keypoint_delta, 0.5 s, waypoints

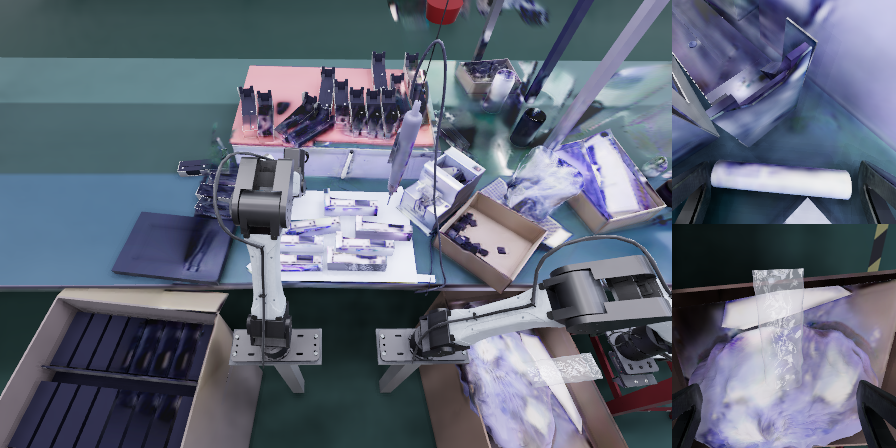R 646 834 178, 12 99 1, 9 0 -100, 98. L -195 826 661, -53 68 51, 70 1 71, 92. Camera 843, 1 84 54, 100 -1 0

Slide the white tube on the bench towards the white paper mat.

R500500500500500505500500496 L498443487537520490510514506
